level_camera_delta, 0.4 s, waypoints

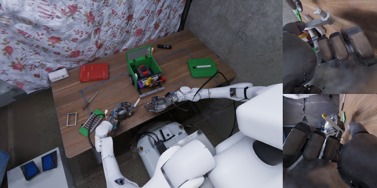R 32 882 435, -89 22 40, 45 56 69, 23, tips -61 -145 231, -61 -177 229, -25 -142 141, -5 -144 132, 11 -151 128. L -57 871 417, 96 23 16, -27 66 70, 9, tips -65 154 212, -66 175 216, -35 149 126, -22 154 116, -3 163 109. Camera 963, 0 86 51, 100 0 0

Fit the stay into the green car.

R501502501500500500502t500499500i500501500l500500500 L535500528506514489491t500500500i500500500
